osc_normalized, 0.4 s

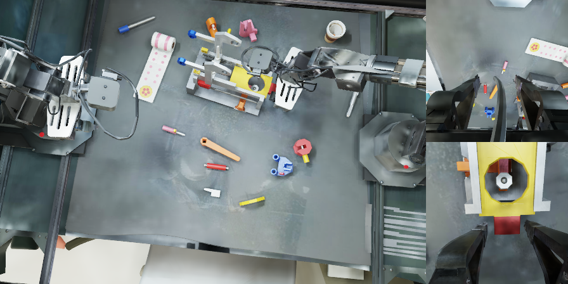R 117 -123 76, 5 23 -97, 97 -23 0, 45. L -33 280 253, -1 -24 -97, 100 1 -1, 49. Camera -196 22 919, 19 1 -98, 9 -100 1

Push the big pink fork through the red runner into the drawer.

[-0.011, -0.037, 0.133, 0.000, 0.000, 0.000, -0.55, 0.000, 0.000, 0.000, 0.000, 0.000, 0.000, -0.67]
